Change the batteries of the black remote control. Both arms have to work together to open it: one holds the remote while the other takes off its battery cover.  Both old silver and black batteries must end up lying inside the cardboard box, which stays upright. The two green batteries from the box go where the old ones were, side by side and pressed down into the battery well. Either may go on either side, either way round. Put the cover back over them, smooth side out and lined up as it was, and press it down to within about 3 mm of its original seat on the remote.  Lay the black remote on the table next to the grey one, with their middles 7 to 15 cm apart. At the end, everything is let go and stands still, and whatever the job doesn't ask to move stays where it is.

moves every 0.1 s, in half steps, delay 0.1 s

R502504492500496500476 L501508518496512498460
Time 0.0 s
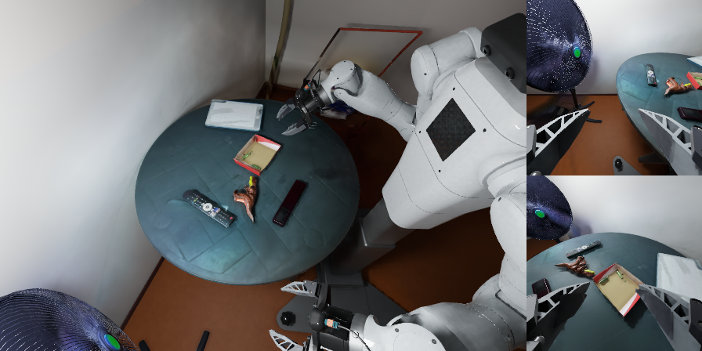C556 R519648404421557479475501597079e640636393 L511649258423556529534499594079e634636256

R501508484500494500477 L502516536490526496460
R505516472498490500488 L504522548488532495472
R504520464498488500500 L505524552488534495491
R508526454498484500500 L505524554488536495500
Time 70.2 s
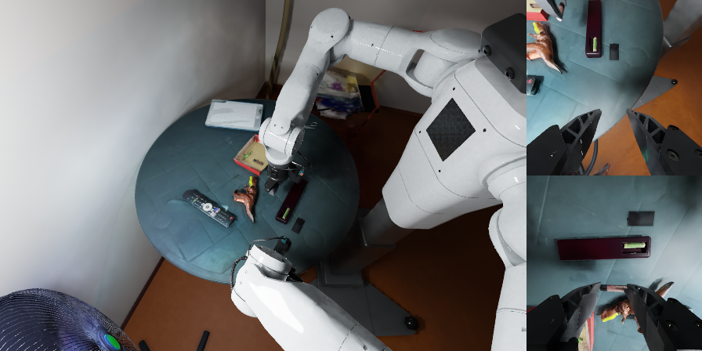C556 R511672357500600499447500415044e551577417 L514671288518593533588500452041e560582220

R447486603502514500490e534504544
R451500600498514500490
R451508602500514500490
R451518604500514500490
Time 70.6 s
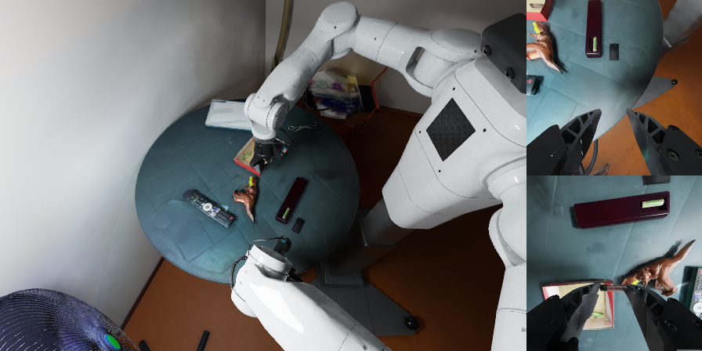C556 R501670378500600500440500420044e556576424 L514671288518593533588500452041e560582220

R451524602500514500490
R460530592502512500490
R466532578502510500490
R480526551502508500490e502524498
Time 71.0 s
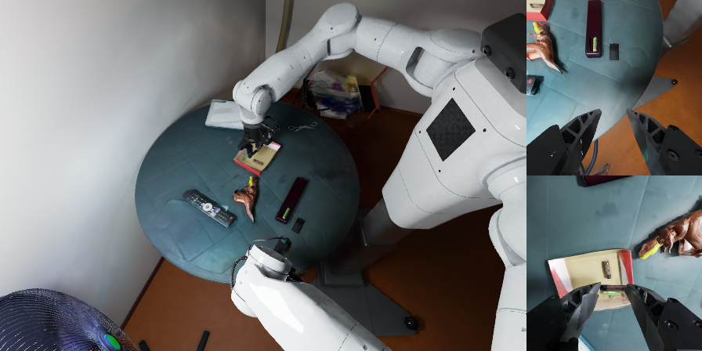C556 R492675396500600499433499425044e558578426 L514671288518593533588500452041e560582220

R489518531e502520498
R496510510
R498504506
hold
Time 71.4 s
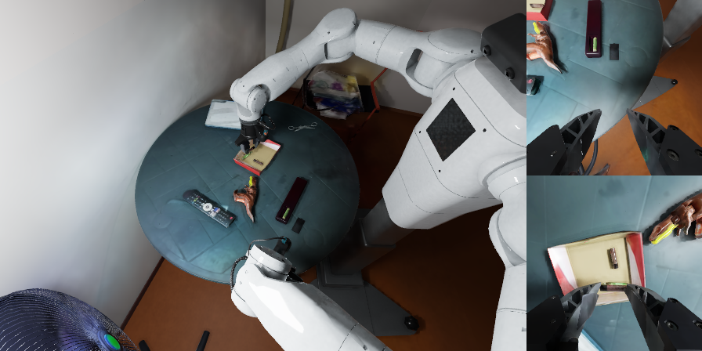C556 R490676400500600501432500427044e558581426 L514671288518593533588500452041e560582220

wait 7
R498520500
R498538500
R502532502
R502526502
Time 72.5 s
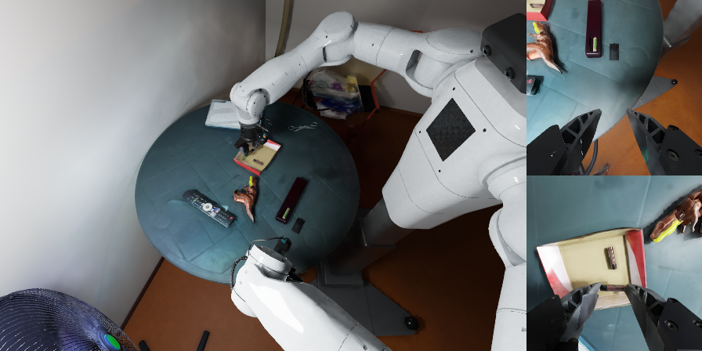C556 R490681400500600500432500427044e557583425 L514671288518593533588500452041e560582220

R500524502
R502526500
R502518502
R502514500
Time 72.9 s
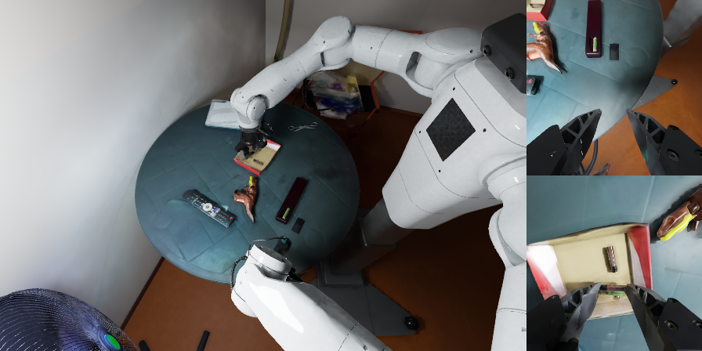C556 R489685400499600500432500427044e556585423 L514671288518593533588500452041e560582220

R502514502
R502514502
R502508502500498498514
R502504500500498498511
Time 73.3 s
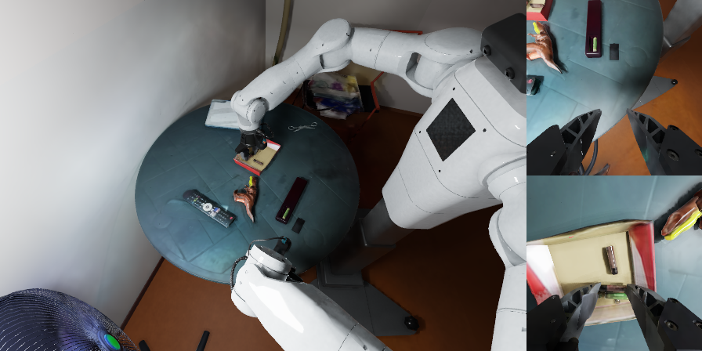C556 R489687400500600500432500426046e556586423 L514671288518593533588500452041e560582220

R502502500500500500506
hold
hold
hold
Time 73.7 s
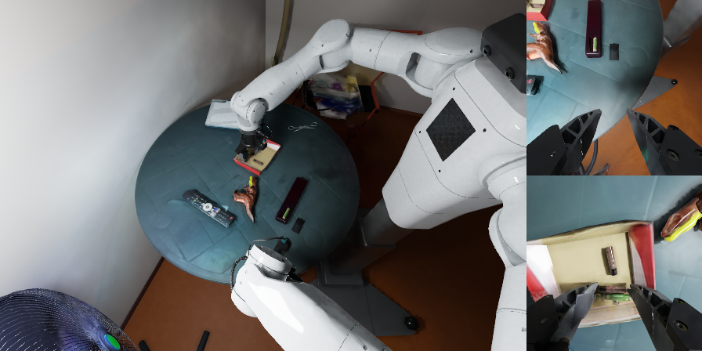C556 R489688400500600500433500426053e556586422 L514671288518593533588500452041e560582220

R502504502
R500508502
R500512502
R502512500
R502506498
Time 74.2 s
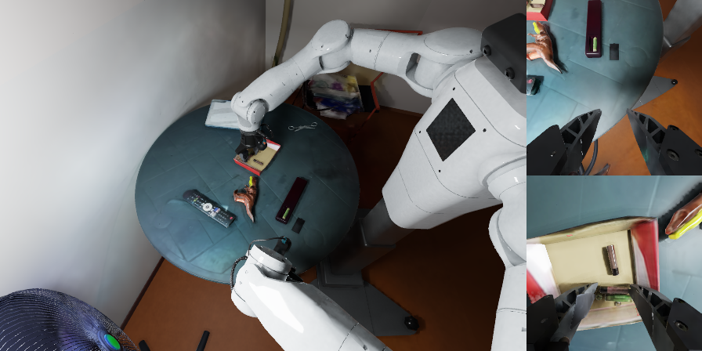C556 R489689400500600500432500426053e556586422 L514671288518593533588500452041e560582220

R500504498
R500504498
R502504498
R502504498
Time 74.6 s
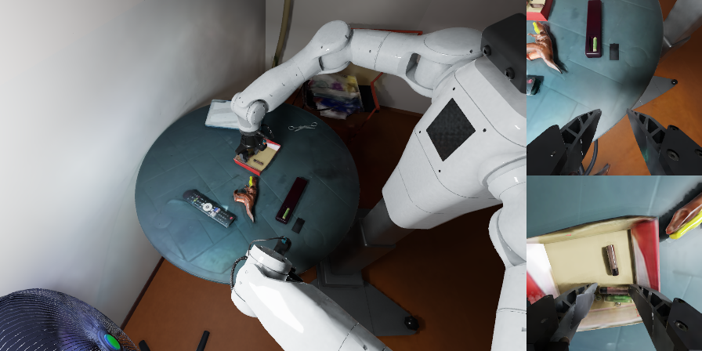C556 R489689400500600500432500426053e556586422 L514671288518593533588500452041e560582220

R502504498
R502504498
R502504498
R502488498
R502472498
R486464501
R470464505
R468476506
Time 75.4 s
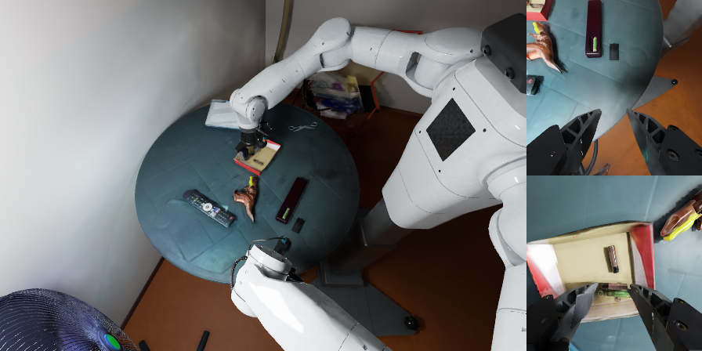C556 R488684401500600500433500426053e556585422 L514671288518593533588500452041e560582220

R472488503
R484496501
R492498498
R498498498
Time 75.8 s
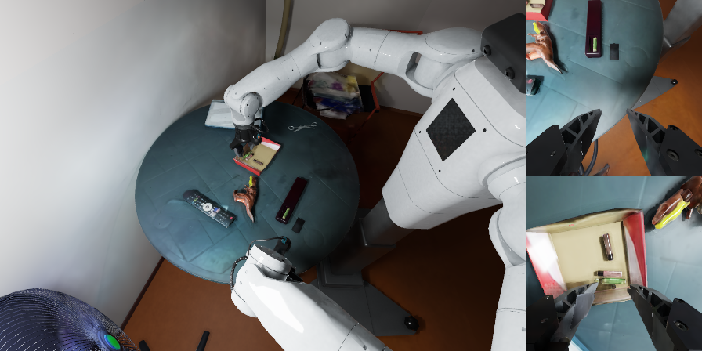C556 R484683402500600500432500426053e554584420 L514671288518593533588500452041e560582220

hold
hold
R498498498
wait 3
R500506498
R502512498500502500500
R502516498
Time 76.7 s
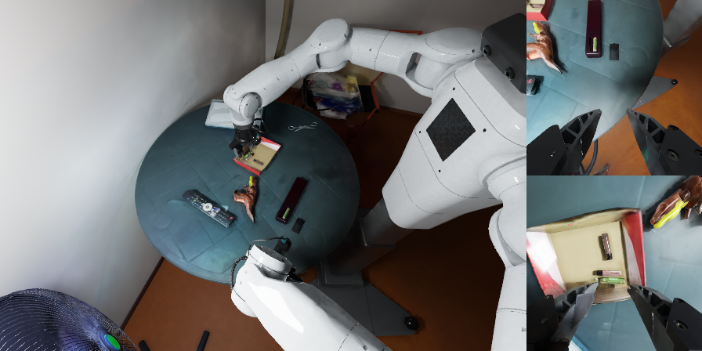C556 R484683401500600500432500427053e554585420 L514671288518593533588500452041e560582220

R502514498
R500512500
R500512500
R502514502
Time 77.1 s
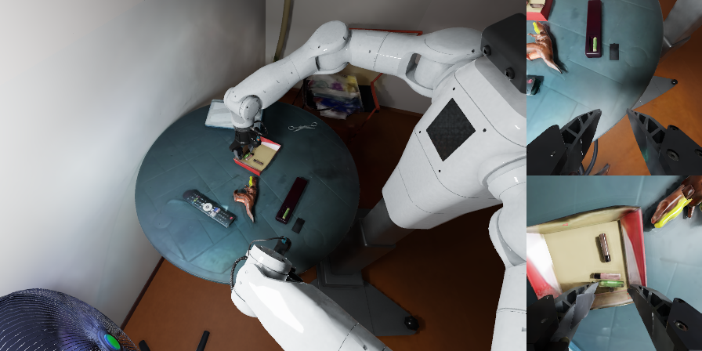C556 R484685401500600500432500427053e553586419 L514671288518593533588500452041e560582220

R502514502
R502510502
R502504500
hold
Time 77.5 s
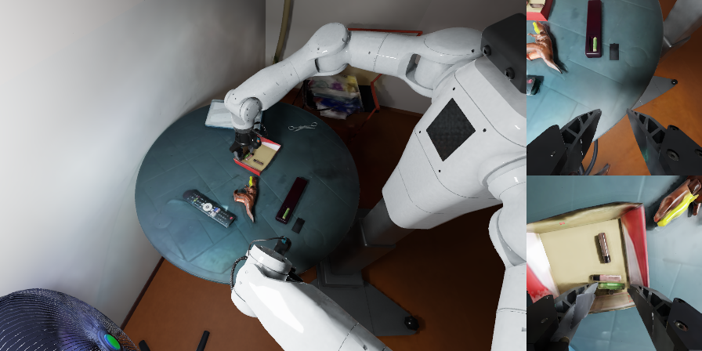C556 R484687401500600500432500427053e553587419 L514671288518593533588500452041e560582220

hold
R500502502500502500481
R500502500500502500481
R500502500500500500491
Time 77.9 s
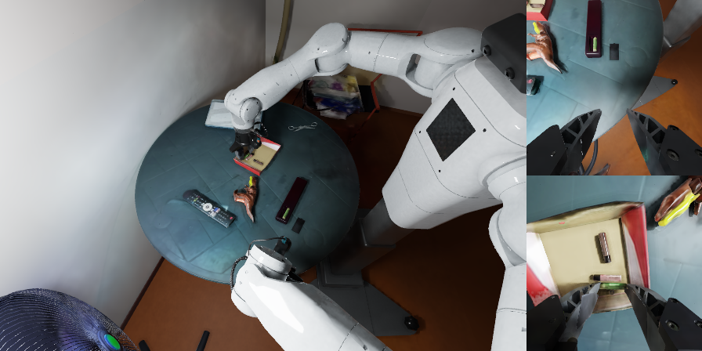C556 R484687401500600500431500427044e553586419 L514671288518593533588500452041e560582220

R500500500500500500492
R500500500500500500492
R500502500500500500492
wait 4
R500476500
R500452500
R507436482500498500490
R514434463500496502490
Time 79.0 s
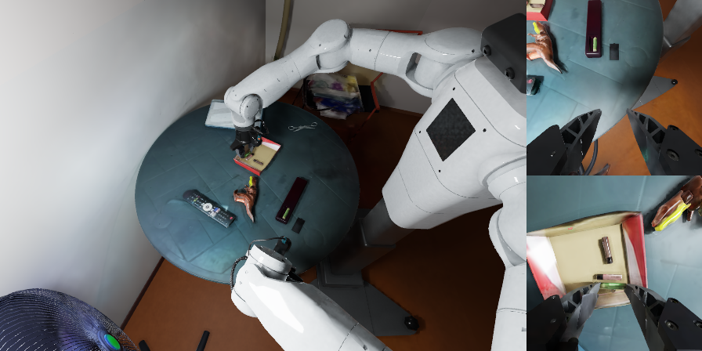C556 R486681400501600501432501427044e554584421 L514671288518593533588500452041e560582220

R531442430498492502490
R544448412498488502490
R551456401498486500490
R551458401500486500490e500494500
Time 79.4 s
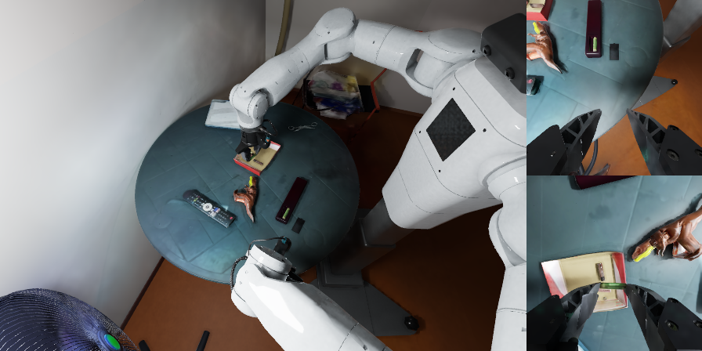C556 R495671383501600500437500423044e556579423 L514671288518593533588500452041e560582220

R551472401500486502490e494502492
R555486393498486502490
R559506397500486498490
R557516397500484500490
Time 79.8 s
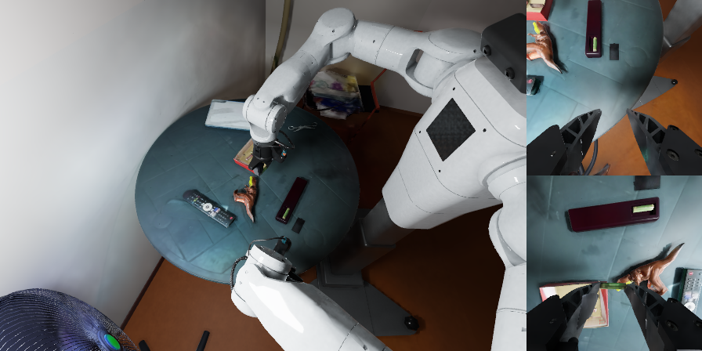C556 R505668363500600500443500418044e553580420 L514671288518593533588500452041e560582220

R557530401500486500490
R557538401500486498490
R552538413500486498490
R546534422500488500490
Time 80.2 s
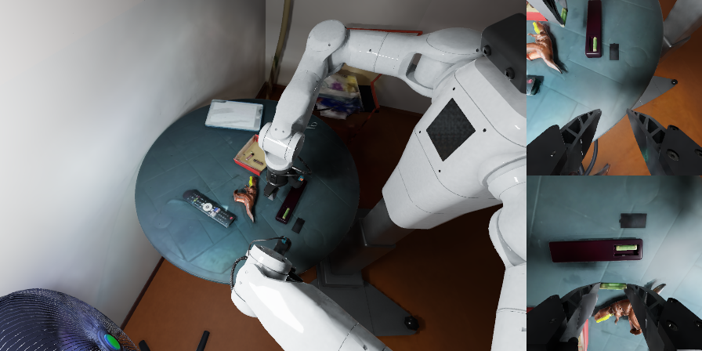C556 R516675343500600500451500413044e548584411 L514671288518593533588500452041e560582220

R532522450500494500490
R521512469
R505506488
R502502496
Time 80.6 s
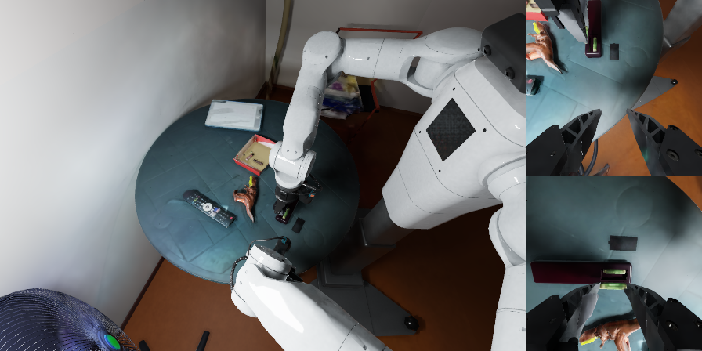C556 R521679336500600500454500411044e545587406 L514671288518593533588500452041e560582220

hold
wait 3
R500512502494498504490
R502522500488498507490
R508526504488500503490
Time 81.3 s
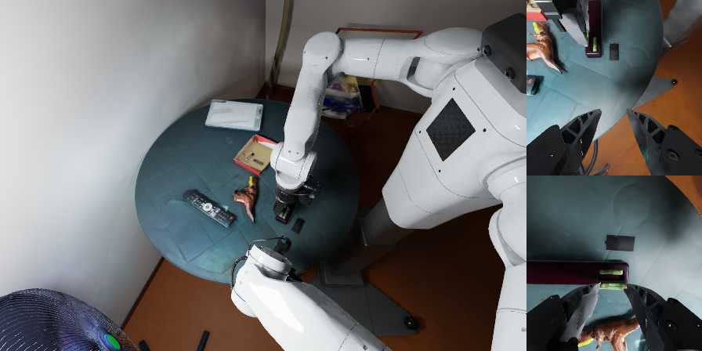C556 R520681335497600495454494411044e546588407 L514671288518593533588500452041e560582220

R506516504494500500490
R504512504
R502512500
R502512500
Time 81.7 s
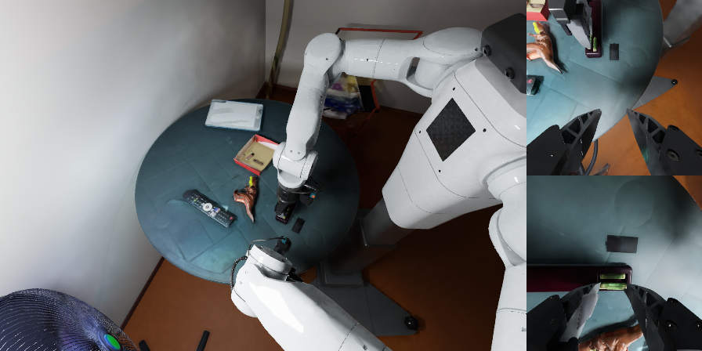C556 R521684336496600493454492412044e548589409 L514671288518593533588500452041e560582220

R502510500
R502510498
R500512500
R500512500
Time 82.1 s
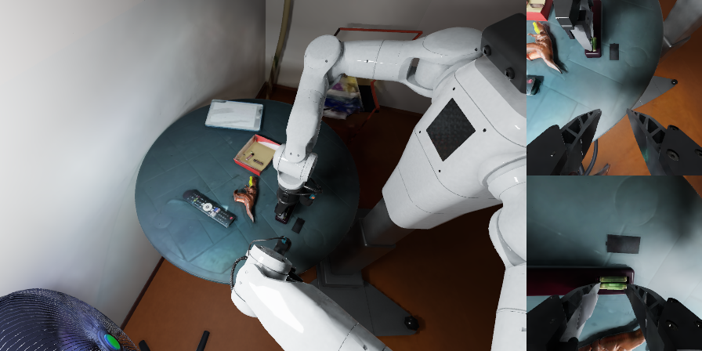C556 R521686336497600493454492411044e548590409 L514671288518593533588500452041e560582220

R500508500
R502506500
R502504500
R502504500
R502504500
R502504500
R502504500
R502504500
R502504500496500502490
R502502502494500504490
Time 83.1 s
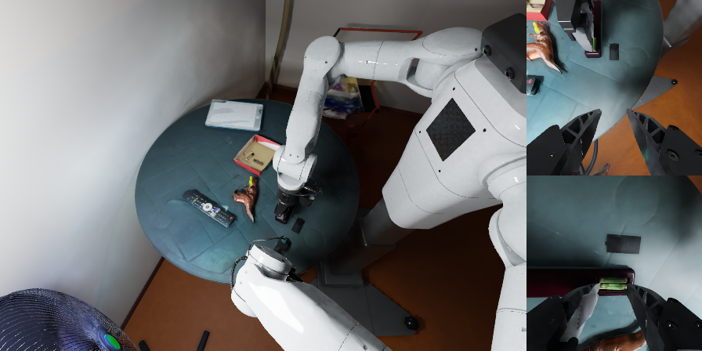C556 R520686335495600492455491411044e548591409 L514671288518593533588500452041e560582220

R504502504494500502490
R504502504494500502490
R504504504496500500514
R504504504498500500505
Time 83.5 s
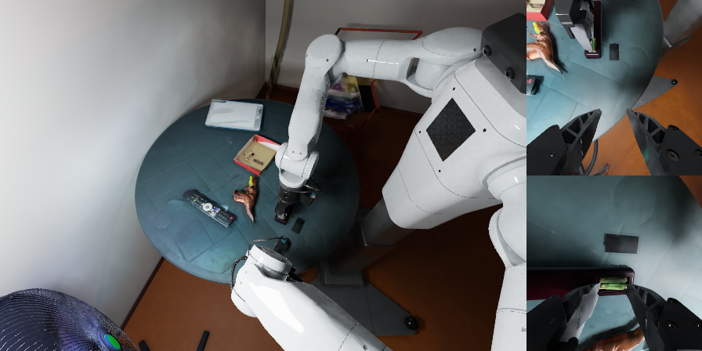C556 R520686335493599487455485412046e549591411 L514671288518593533588500452041e560582220

R504504506
R504506508
R504504506
R504504504
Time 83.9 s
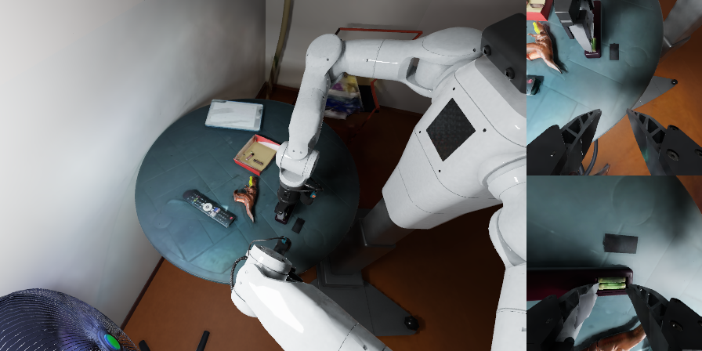C556 R520686335493599487455485412048e549591411 L514671288518593533588500452041e560582220

R504504504
R504498504504500498500
R504492504508500496500
R502490502518500491500
R494488496523500489500
R492490492514500495474
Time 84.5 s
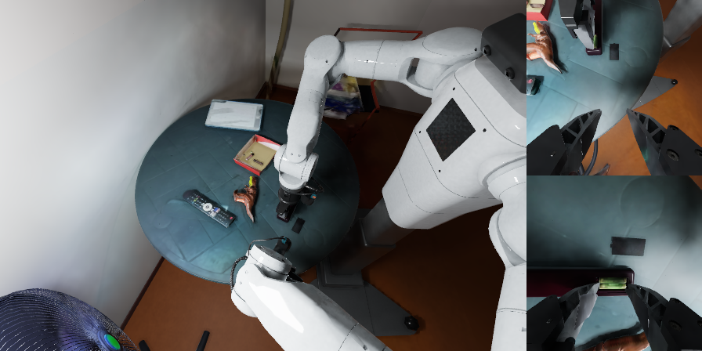C556 R522685337500600499454499411047e547590408 L514671288518593533588500452041e560582220

R490492492502500500474
R494494496500500502486
R494494496
R494494496
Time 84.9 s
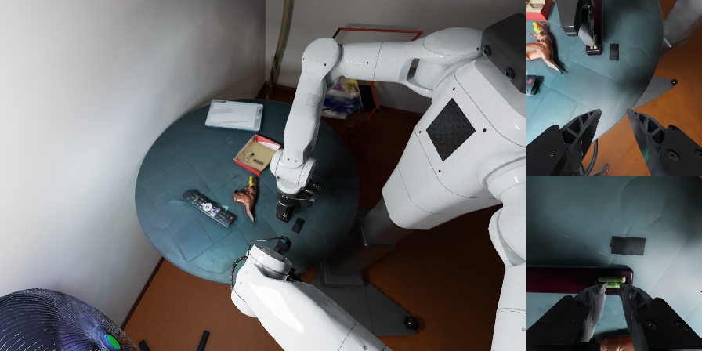C556 R522685337501600501454501411022e546590404 L514671288518593533588500452041e560582220

R494494494
R496494496
R500500500
R500504502
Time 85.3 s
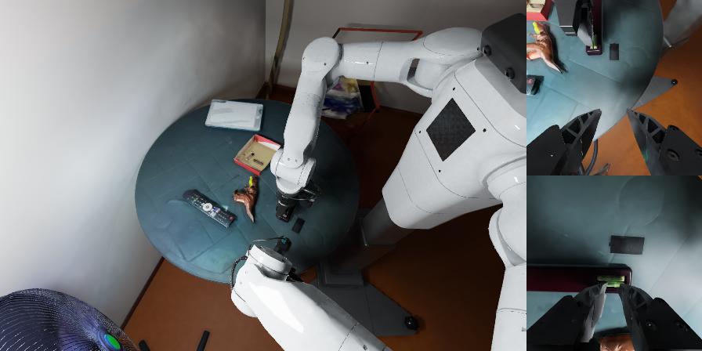C556 R521685336500600501454501411022e546590404 L514671288518593533588500452041e560582220

R502506504
R502508504
R502512504
R502510502
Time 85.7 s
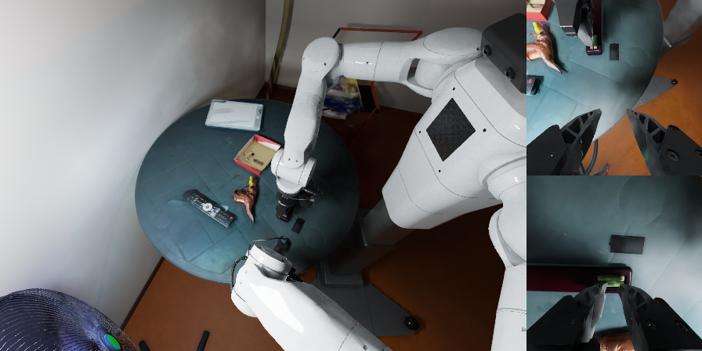C556 R521685337499600500454500411022e546590404 L514671288518593533588500452041e560582220

R500506502
R500504502
R502504500
R502504500
R502504500
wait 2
R502496500
R502490500
R500484500
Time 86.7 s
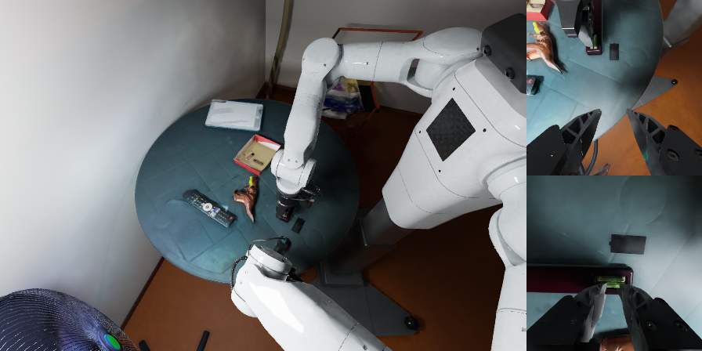C556 R522686337500600501454500411022e546590405 L514671288518593533588500452041e560582220

R498478502
R496478502498500500532
R498482500498500500532
R498484500500500500518
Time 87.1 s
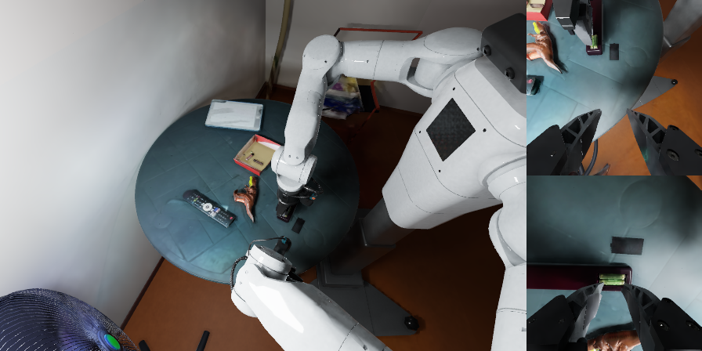C556 R522682337500600500455500411051e546589405 L514671288518593533588500452041e560582220

R498484500
R496482500
R498482502
R498488502
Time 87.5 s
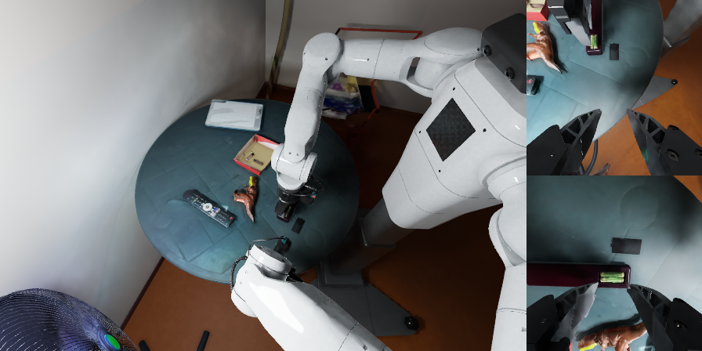C556 R522680337500600500455500411053e546587406 L514671288518593533588500452041e560582220

R498494500
hold
hold
hold
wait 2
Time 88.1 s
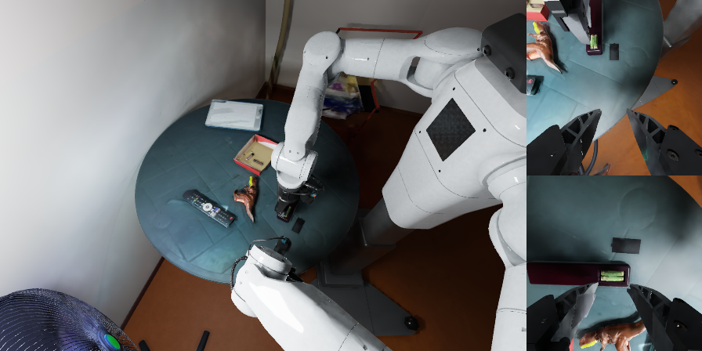C556 R521679337500600500455500411053e546587407 L514671288518593533588500452041e560582220

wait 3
R504500508494514498505
R511500515488528497505
R513504519486534495500
R517504517486534493500
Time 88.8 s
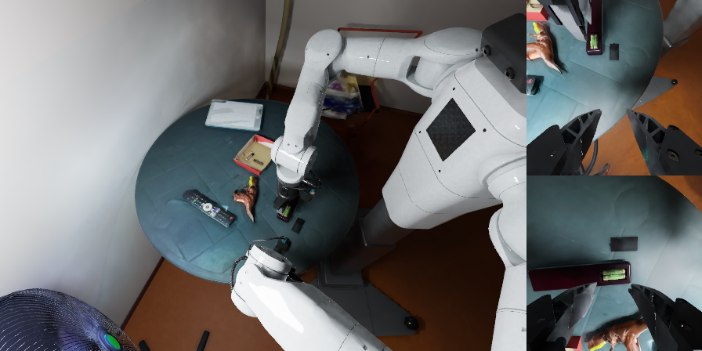C556 R522679339501600493440495420057e549588412 L514671288518593533588500452041e560582220

R515504517484534495500
R515504517484532495500
R517504519486532495500
R515502517486534495500
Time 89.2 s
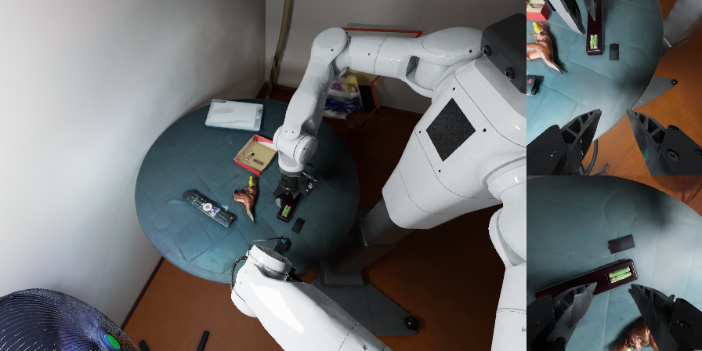C556 R525679343502598482422490438057e556590421 L514671288518593533588500452041e560582220

R515502517486532495500
R513504519486532495500
R515504519484534495500e552522538
R515504519484534495500e556522537
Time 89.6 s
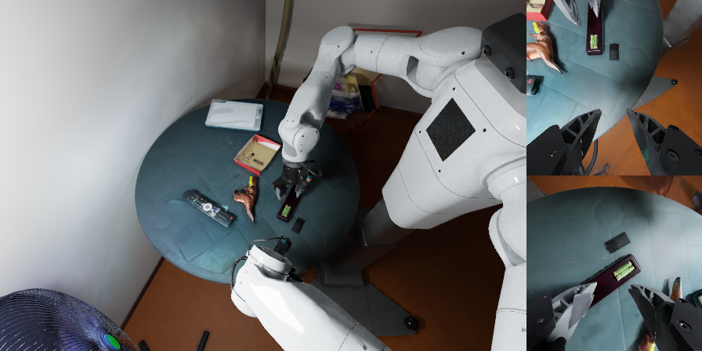C556 R527678346499596471409487460057e565593429 L514671288518593533588500452041e560582220

R519506517486534493500
R517504519486532495500
R515504519486532495500
R515504521486534495500
